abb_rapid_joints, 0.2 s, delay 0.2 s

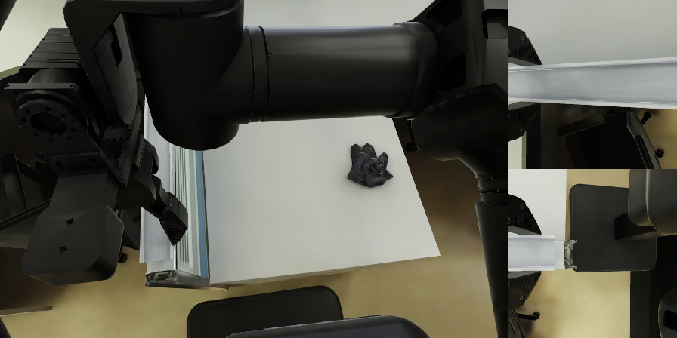R joints -111 -2 84 -89 -36 3 97, 246 159 374, -26 1 -97, 0 100 1, 46. L joints 60 160 71 -44 6 -67 -80, 575 160 370, 31 0 -95, 1 100 0, 46. Camera 158 29 791, 39 -4 -92, -11 -99 0
T_ROB_R: MoveAbsJ [-111.4,-2.1,84.5,-88.8,-35.7,2.6,97.3], vmax, fine, tool0;
T_ROB_R: g_MoveTo 45.7;
T_ROB_L: MoveAbsJ [60.0,160.3,70.5,-44.2,5.5,-66.9,-80.1], vmax, fine, tool0;
T_ROB_L: g_MoveTo 45.9;

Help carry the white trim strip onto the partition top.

T_ROB_R: MoveAbsJ [-113.6,-1.8,87.8,-88.4,-37.9,0.7,95.3], vmax, fine, tool0;
T_ROB_R: g_MoveTo 30.4;
T_ROB_L: MoveAbsJ [60.2,159.3,70.6,-45.9,4.4,-65.9,-78.9], vmax, fine, tool0;
T_ROB_L: g_MoveTo 30.7;
